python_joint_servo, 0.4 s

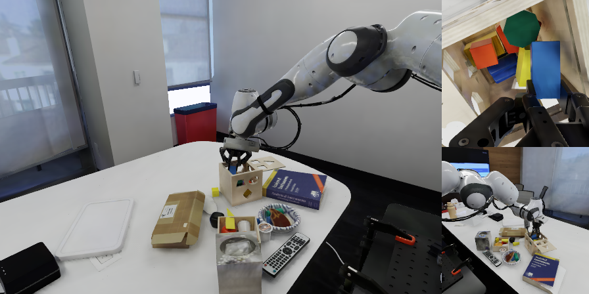R joints -34 68 21 -68 -26 144 44, 753 -252 125, 21 -1 -98, 78 60 17, 30. Camera 158 544 616, 59 -72 -37, -78 -63 -3
arm.servo_j([-0.598, 1.179, 0.370, -1.191, -0.454, 2.512, 0.766])
arm.gripper.move(0.030)

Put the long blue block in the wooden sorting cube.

arm.servo_j([-0.596, 1.070, 0.344, -1.332, -0.460, 2.583, 0.960])
arm.gripper.move(0.045)
